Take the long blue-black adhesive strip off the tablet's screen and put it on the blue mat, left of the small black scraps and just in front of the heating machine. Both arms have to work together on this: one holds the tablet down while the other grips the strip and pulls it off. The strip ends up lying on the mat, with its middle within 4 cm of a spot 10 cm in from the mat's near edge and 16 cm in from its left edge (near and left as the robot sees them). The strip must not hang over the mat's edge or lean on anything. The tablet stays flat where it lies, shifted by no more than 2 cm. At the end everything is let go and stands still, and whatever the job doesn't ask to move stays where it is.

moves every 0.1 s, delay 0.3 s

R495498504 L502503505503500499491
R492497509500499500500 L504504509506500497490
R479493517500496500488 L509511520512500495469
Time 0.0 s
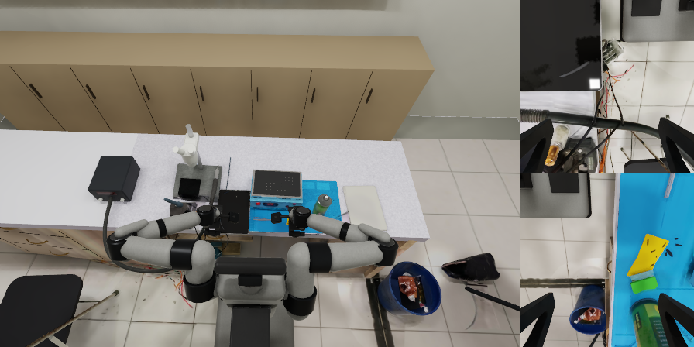C557 R543803372500600500502500600089e596715320 L453803374500600499496499400089e397715324

R473489527500495499488 L512515531518501493475
R461483537502494499483e474501540 L513520532520501492460e502517506
R454481542502493500489e468499543 L514521532520500492474e503519508
R450479542501492500483 L515522532518500493467
R450481538500492500489 L517522535518501492482
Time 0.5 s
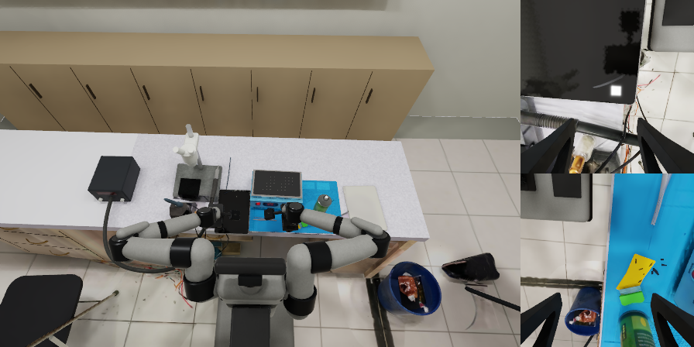C557 R533801379500600498496502600074e592718328 L457808384507598520497520402046e397721324

R449481540501491500483 L513526525511501495486
R449479542502491501489 L510524518505501497500
R448486540501491501484 L511518514502501498500
R448491538500491500490 L508515513
R447502535500490500487 L504510506
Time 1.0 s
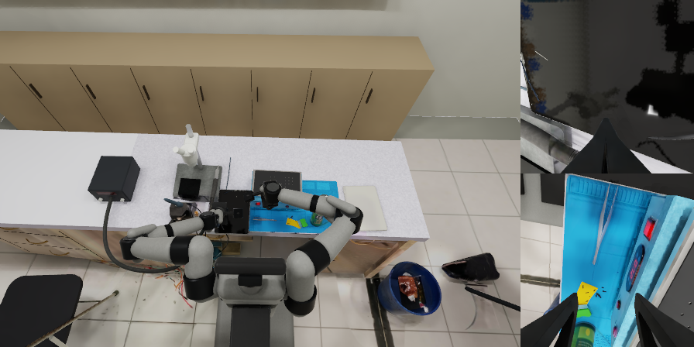C557 R511793399500600499483501599046e574719347 L462820399516588544501545411000e399733328

R445509534501490500493 L502507499
R447522529500490500493 L501504498
R449533523499490501500 L499505497
R454541518498490501500 L498506496
R457545516499491501500e434518498 L497507495
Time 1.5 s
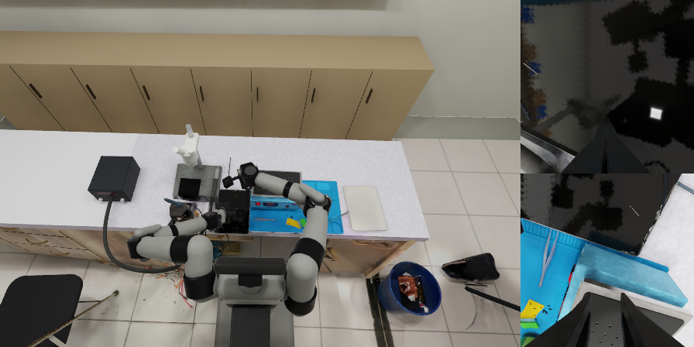C557 R487793419501600501468499595024e550723359 L464826402517587546501546411000e401739331

R462542512499492501500e432511493 L498506496
R464536508499493501500 L499506495
R472525503500495501500 L499506496
R478524494498496500500e480532494 L499506496
R487517490496497500500 L498506496
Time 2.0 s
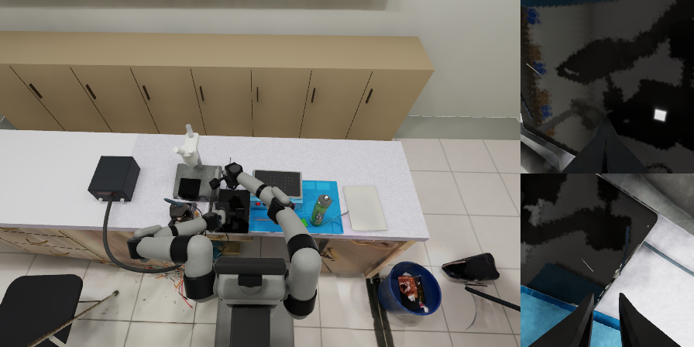C557 R469812432501600501454499589022e521733361 L464826403518586548501548413000e401740331

R495508494 L497506495
R498501497 L498506495
L499506495
L499506495
L498506495
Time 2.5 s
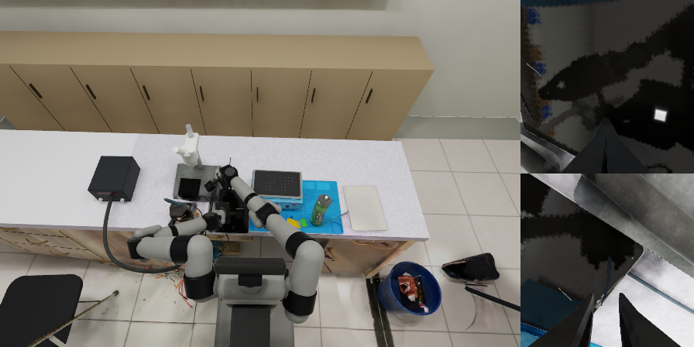C557 R463819432500600500451500587022e511742359 L464826403518586548501549413000e401740331

L498506495
L498506495
R499504499 L498506495
R498510499500501500500 L499506495
R497515499 L499506495
R495517497499501501500 L498506495
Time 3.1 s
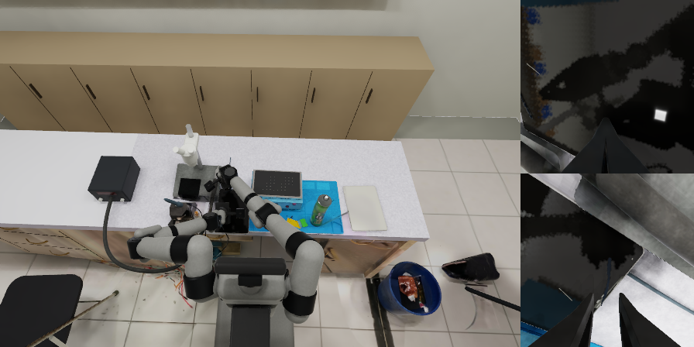C557 R462819432501600500450500587022e511742358 L464826403518586548501549413000e401740331

R493513495 L498506495
R493509496499501501500 L499506495
R496505500 L499506495
R497505500 L498506495
R496506500 L498506495
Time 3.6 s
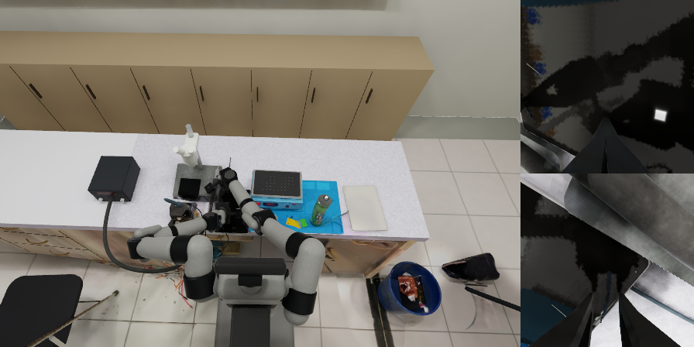C557 R462825432501600500452501588022e507748356 L464826403518586548501549413000e401740331

R497506501 L498506495
R500506501501500500500 L499506495
R501504501 L499506495
R501504501 L499506495
R501504500 L498506495
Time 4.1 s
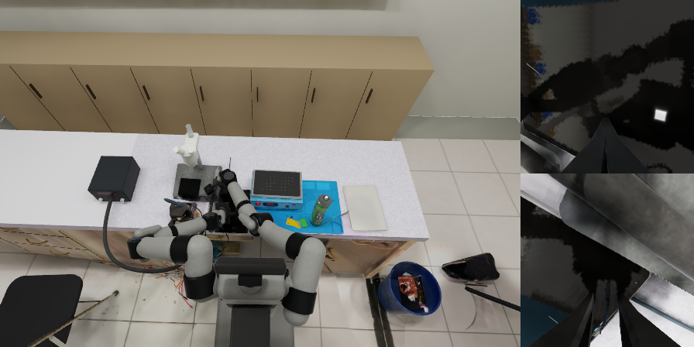C557 R461826431500600500452500588022e504750354 L464826403518586548501549413000e401740331

R501504500 L498506495
R500500500 L498506495
L498506495
L498506495
L498506495
R502501501 L498506495
R502501501 L498506495
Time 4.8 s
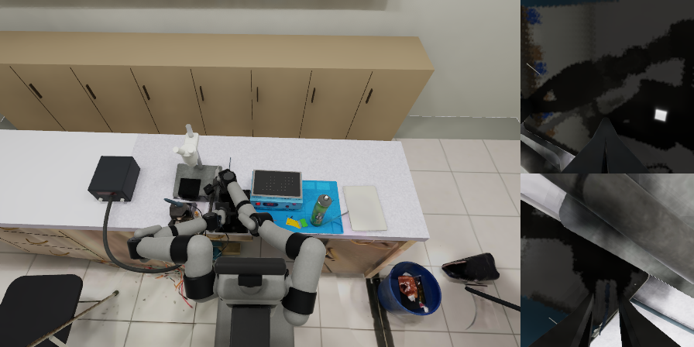C557 R460826431499600500452499588022e504750354 L464826403518586548501549413000e401740331

R503501501 L499506495
R502501500 L499506495
R502502500 L498506495
R503502500 L498506495
R503502500 L498506495
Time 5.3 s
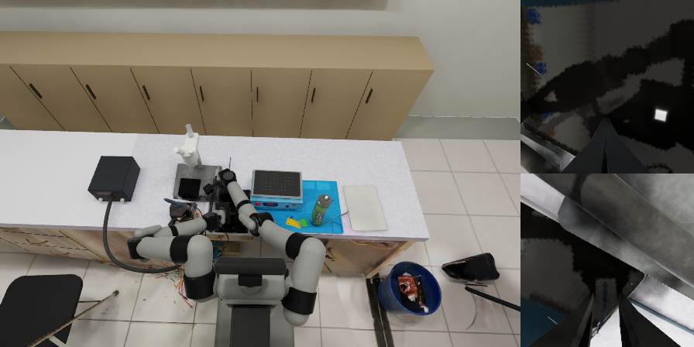C557 R460826432499600501452499588022e504749354 L464826403518586548501549413000e401740331

R503502501e497502498 L498506495
R502502501e496503497 L498506495
R502502500e496502497 L499506495
R502503500 L499506495
R502502501e496500498 L499506495
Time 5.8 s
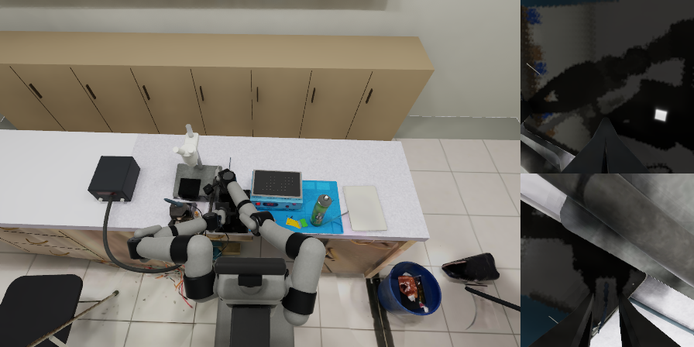C557 R460826432500600501451499587022e505749355 L464826403518586548501549413000e401740331

R502502500 L498506495
L498506495
L498506495
R500503500 L499506495
R500502500 L499506495
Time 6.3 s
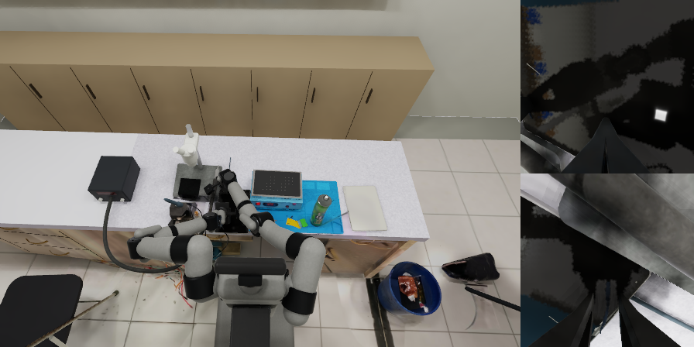C557 R461826432500600501452499588022e505750355 L464826403518586548501549413000e401740331

R501502500 L498506495
R501502500 L498506495
R501507500 L498506495
R501508500 L498506495
R500507500500500500479 L498506495
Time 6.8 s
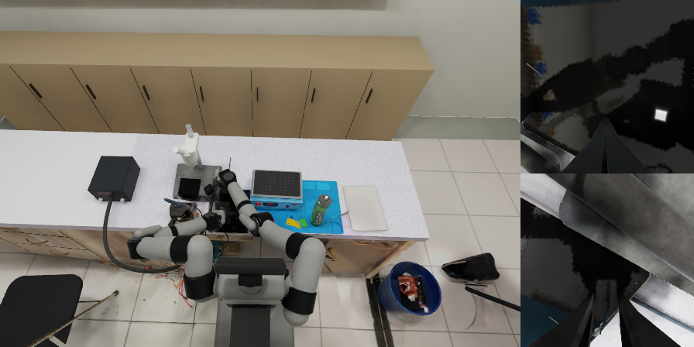C557 R461826431500600501452500588022e505750354 L464826403518586548501549413000e401740331

R498506500500500501479 L498506495
R501504498499500501492 L499505495
R501504498 L499505495
R500503498 L499505495
R501504499 L499505495
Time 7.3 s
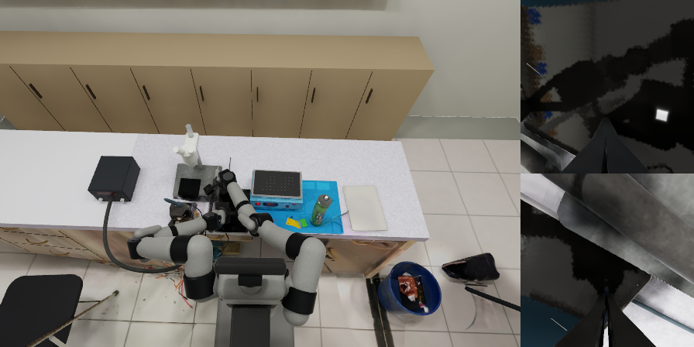C557 R460826432500600501452499588003e504750354 L463826403518586549500549413000e401740331

R501500499 L500505495
R500495498 L500505495
R501486499 L500505495
R503483500e509448518 L499505495
R506487497e504419525 L499505495
R521478503500504495498e497410521 L499505495
R525462516504505495498e493431508 L500505495
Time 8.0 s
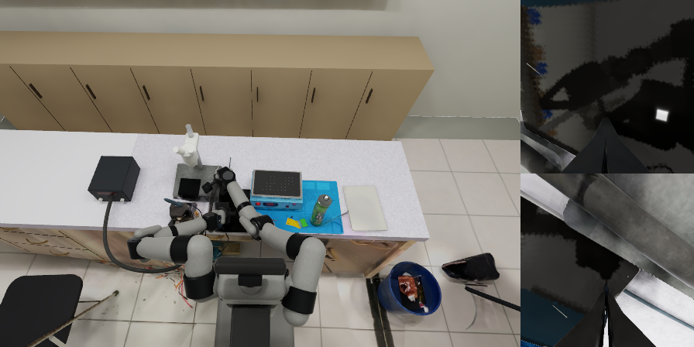C557 R457821431498600501449498586003e505751353 L463826403518586549500549413000e401740331

R507463514504502498499 L499505495
R496483503 L499505495
R500500498 L500505495
R503504498 L500504495
R503504499 L500505495
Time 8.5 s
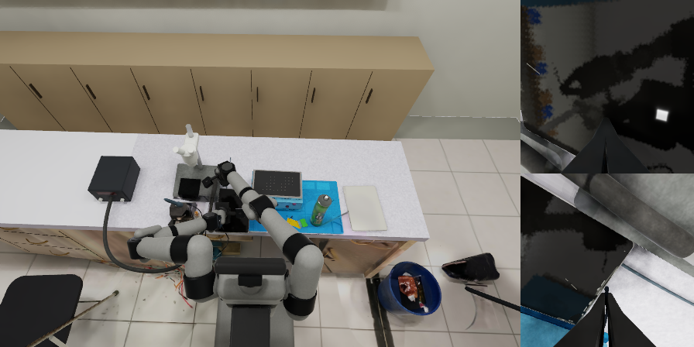C557 R460811432499600501453498588003e505727359 L463826403518586549500549413000e401740331

R500500500 L499505495
L499504495
L500505495
R502501501 L500505495
R502501501 L499505495
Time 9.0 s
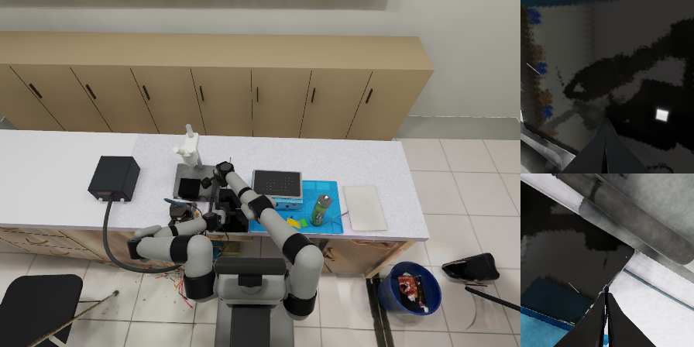C557 R459811431499600500452500588003e505726359 L463826403518586549500549413000e401740331

L499505495
R502501501 L500505495
R502501501 L499505495
R502501501 L499505495
R502501501 L500504495
R502501500 L500504495
R502501500 L499505495
R502501501 L500505495
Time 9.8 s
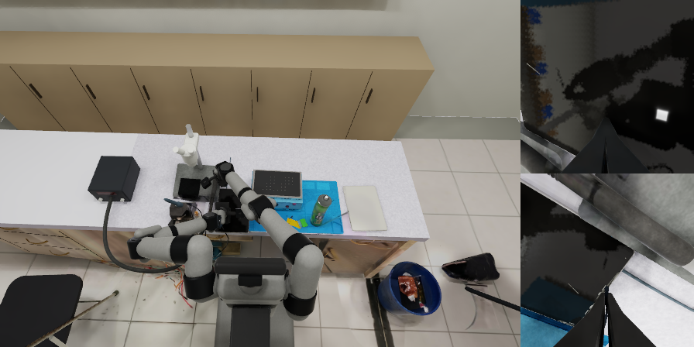C557 R459811431499600500452500588003e505727359 L463826403518586549500549413000e401740331

L499505495
R502500501 L499505495
R502501500 L500504495
R502501500 L500505495
R502500501 L500505495
L500504495
L499505495
R502501500 L499505495
R502501500 L499505495
L499504495
L499505495
L500505495
L499504495
L500505495
Re504504500 L500505495
Re512515500 L499504495
Re521526503 L499504495
R504503500e525531504 L500505495
R506507499e522534502 L499505495
R505507498e516536499 L499505495
R501504498e509533496 L499505495
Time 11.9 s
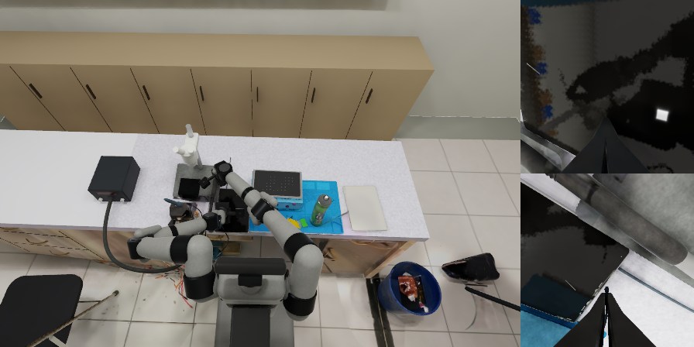C557 R458809432500600502450498587003e509732358 L463826403518586549500549413000e401740331

R500504497 L499505495
R499504497 L500505495
R498500498 L500505495
R498500499 L499505495
L499505495
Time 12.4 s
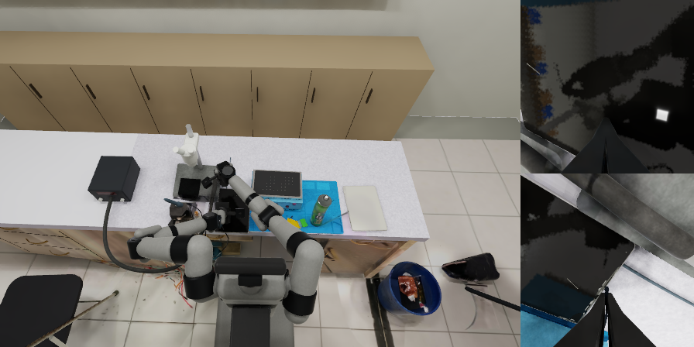C557 R461811432501600501453500588003e514745358 L463826403518586549500549413000e401740331

R498500499 L500504495
R498499499 L499505495
L499505495
L499504495
L499505495
R503499494500498500499 L500493494499500500514
R505497489 L501481494499500500506
R515496477499496501498 L492479471499500500511
R525496468499495500498 L486480453500500499506
R532494457499493499499e566510498 L478484443500499500517
R535492451499492499499e569491500 L476487444501499501513
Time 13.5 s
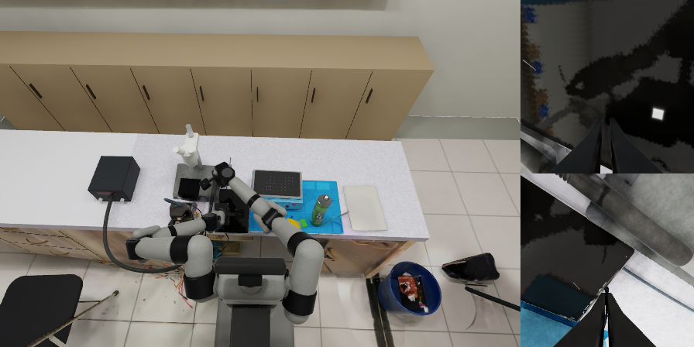C557 R459809430500600502449498586003e517749358 L463825401517587547501547412007e400739330

R541486455500490498499 L484489456501500500512
R542483461502490499498 L487491469501500501507
R548492461500486499499 L493492488e502481494
R552498461499483499499e563473483 L500493497e504487501
R560505475500481498498e561465479 L502490511504500499500
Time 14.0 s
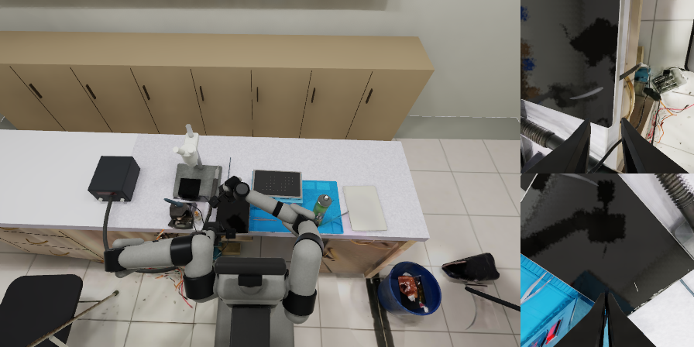C557 R472802405499600501434498575003e550753354 L454819374517588545501545411027e393722315

R565507485501478498499 L504491511504501499500
R565511496501478499498 L504495505
R564515501500478499499e535468477 L503496504
R562517502499478500498e526470481 L503496504
R564516505500479499499 L503496503e504494505
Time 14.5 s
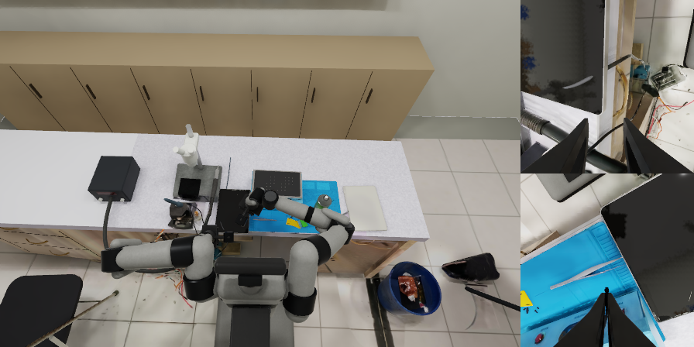C557 R498803389500600500411500546003e577742344 L452818371517588545500546411029e394718313

R554521504500482499499 L503496503e504493506
R545525507501485499499 L504492507
R526530504500491500499 L505491510504501499500
R511532503499497501498 L504495505
R501530503 L504495504
